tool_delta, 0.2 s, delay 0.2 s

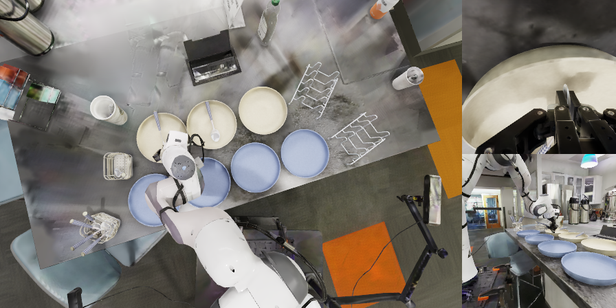R -216 961 120, -35 89 29, -81 -13 -57, 8. Camera 988, 6 99 9, 100 -6 0

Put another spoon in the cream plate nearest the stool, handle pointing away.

R501502498500500501492
